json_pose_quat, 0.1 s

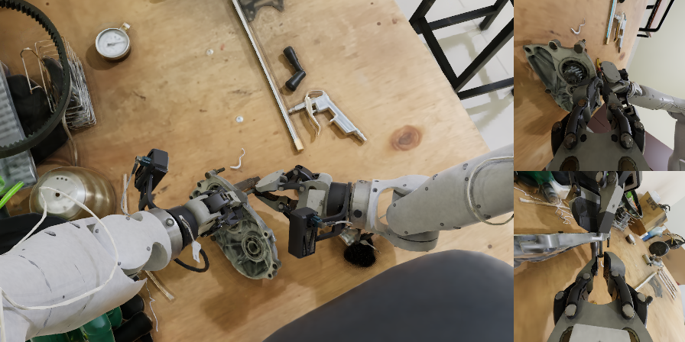R 391 -74 73, 59 79 -19, 71 -39 59, 10. L 385 -29 110, 14 -75 -65, 12 -64 76, 7. Camera 194 28 1017, 23 -11 -97, -44 -90 0
{"right": {"position": [0.391, -0.074, 0.073], "rotation": [0.091, -0.543, -0.546, -0.632], "gripper": 0.010}, "left": {"position": [0.385, -0.029, 0.110], "rotation": [0.416, 0.905, 0.085, 0.037], "gripper": 0.007}}

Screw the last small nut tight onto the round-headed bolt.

{"right": {"position": [0.391, -0.074, 0.076], "rotation": [0.092, -0.542, -0.546, -0.632], "gripper": 0.000}, "left": {"position": [0.384, -0.029, 0.108], "rotation": [0.414, 0.906, 0.085, 0.036], "gripper": 0.000}}
